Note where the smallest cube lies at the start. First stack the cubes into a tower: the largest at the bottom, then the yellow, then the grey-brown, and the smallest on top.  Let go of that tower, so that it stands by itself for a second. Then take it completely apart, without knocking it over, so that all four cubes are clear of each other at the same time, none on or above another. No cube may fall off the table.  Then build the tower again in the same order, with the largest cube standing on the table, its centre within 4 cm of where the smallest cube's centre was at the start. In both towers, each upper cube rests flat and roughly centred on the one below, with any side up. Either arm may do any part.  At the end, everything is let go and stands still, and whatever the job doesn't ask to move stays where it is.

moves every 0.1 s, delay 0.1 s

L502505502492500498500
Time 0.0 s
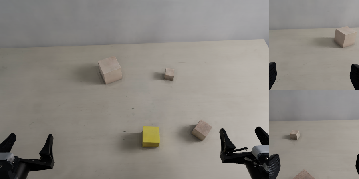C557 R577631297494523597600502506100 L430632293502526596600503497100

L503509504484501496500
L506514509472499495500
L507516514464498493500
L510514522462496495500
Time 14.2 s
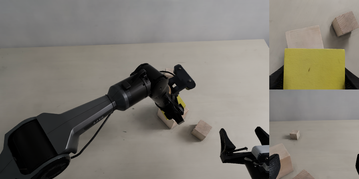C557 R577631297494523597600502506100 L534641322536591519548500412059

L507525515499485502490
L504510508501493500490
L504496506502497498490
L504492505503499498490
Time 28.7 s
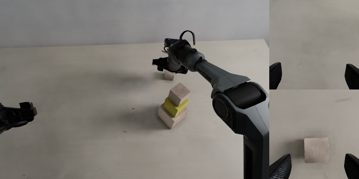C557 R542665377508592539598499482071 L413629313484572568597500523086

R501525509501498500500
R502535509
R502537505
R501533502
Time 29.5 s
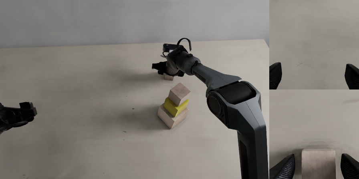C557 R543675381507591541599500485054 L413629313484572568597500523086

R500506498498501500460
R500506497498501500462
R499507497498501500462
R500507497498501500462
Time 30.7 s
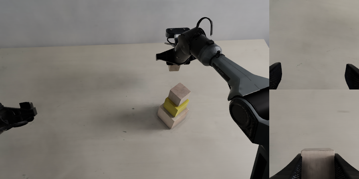C557 R542645371498591541600499507039 L413629313484572568597500523086

R498441436499468499490
R497445432499467499490
R496459424499470499490
R496472418498471499490
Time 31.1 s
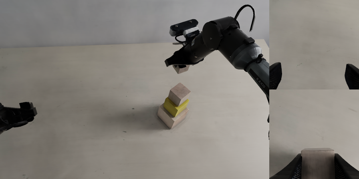C557 R541624351484591537591499542039 L413629313484572568597500523086

R496499433498478499490
R495518450499484500490
R495520473499491500490
R496511489500495501490
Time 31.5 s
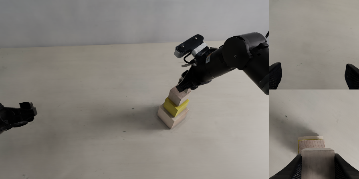C557 R542623331477592530579500561039 L413629313484572568597500523086

R496501497
R496498498
R497498498
R498498498
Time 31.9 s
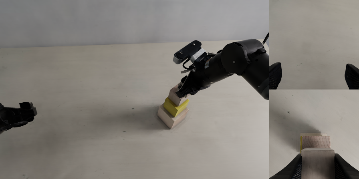C557 R541624330476593529577500563039 L413629313484572568597500523086

R498499498
R498500499
hold
hold
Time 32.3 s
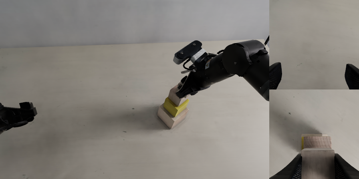C557 R541624329475592530577500564039 L413629313484572568597500523086

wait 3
R498501503
R496502506
R494504509
R493506512
R494507512
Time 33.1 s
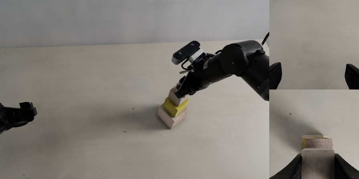C557 R540625330475592530577500564039 L413629313484572568597500523086

R495506510
R497506507
R498506506
R499507504
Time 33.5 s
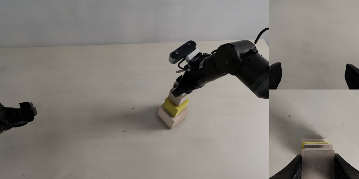C557 R538626332474592531577500564039 L413629313484572568597500523086

R500508503
R500508502499501499528
R500507501499501499528
R500506501499501499523
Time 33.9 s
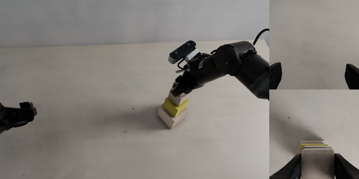C557 R538627333474591532577500564051 L413629313484572568597500523086

R501506501498501499505
R501506501
R501505501
R502503501
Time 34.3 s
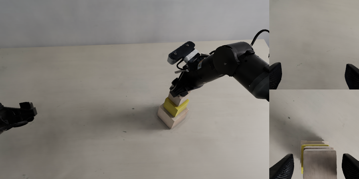C557 R538628333474592531577500564065 L413629313484572568597500523086

R506487495502500502500
R510472489505500504500
R514461484507500506505
R515456480508499507505
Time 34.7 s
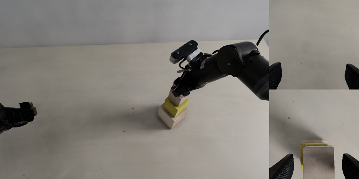C557 R539624332473590534577500563066 L413629313484572568597500523086

R510470485505499505500
R505484490502499503500
R502494494
R501496496
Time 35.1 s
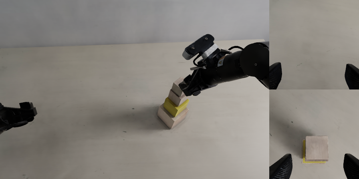C557 R542615328469587538577500563069 L413629313484572568597500523086

R501496497
R501496497
R500497497
R500498498
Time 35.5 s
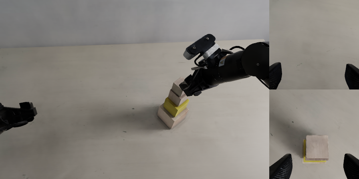C557 R542615328468587538577500564069 L413629313484572568597500523086

hold
hold
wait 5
R497510504
R495520508
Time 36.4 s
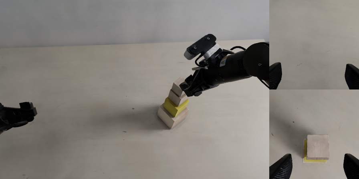C557 R542615327468587538577501564069 L413629313484572568597500523086

R491531514501501500500
R488539519
R489538516
R491533512
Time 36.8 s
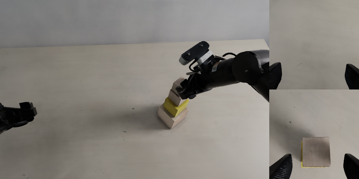C557 R541624330468587539578500563069 L413629313484572568597500523086

R494518507501500500491
R495506505501500500491
R496501504501500500460
R496501503500500500460
